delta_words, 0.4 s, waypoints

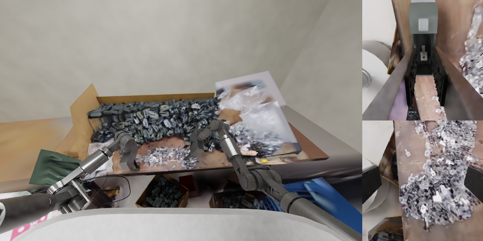R 35 732 528, -49 87 2, 3 -1 100, 94. L -327 814 473, 1 100 0, 5 0 100, 15. Base. Camera 858, 0 64 77, 100 -1 0

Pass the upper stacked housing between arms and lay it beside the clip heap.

R up 1 away 1 tipaway 0 L up 10 tipaway 0 open 43 B500500500
